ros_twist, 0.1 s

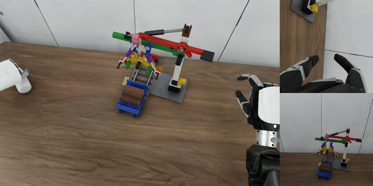R 528 -302 188, 75 27 -60, 61 6 79, 30, tips -9 130 178, -6 181 173, -12 129 110, -34 125 105, -51 127 109. L 562 486 61, 52 39 -76, 40 -90 -18, 60, tips 57 114 171, 53 196 164, 41 132 105, 62 128 97, 78 128 96. Camera 170 -50 759, 46 6 -88, 12 -99 -1

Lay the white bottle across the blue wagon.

right_twist: {linear: {x: 0.000, y: 0.000, z: 0.000}, angular: {x: 0.00, y: 0.00, z: 0.00}}
right_gripper: {position: 0.033}
right_thumb: {thumb_x: 0.000, thumb_y: 0.000, thumb_z: 0.000}
right_index: {index_x: 0.000, index_y: 0.000, index_z: 0.000}
right_middle: {middle_x: 0.000, middle_y: 0.000, middle_z: 0.000}
right_ring: {ring_x: 0.000, ring_y: 0.000, ring_z: 0.000}
right_little: {little_x: 0.000, little_y: 0.000, little_z: 0.000}
left_twist: {linear: {x: 0.005, y: 0.002, z: -0.063}, angular: {x: 0.00, y: 0.00, z: 0.00}}
left_gripper: {position: 0.066}
left_thumb: {thumb_x: 0.000, thumb_y: 0.000, thumb_z: 0.000}
left_index: {index_x: 0.000, index_y: 0.000, index_z: 0.000}
left_middle: {middle_x: 0.000, middle_y: 0.000, middle_z: 0.000}
left_ring: {ring_x: 0.000, ring_y: 0.000, ring_z: 0.000}
left_little: {little_x: 0.000, little_y: 0.000, little_z: 0.000}
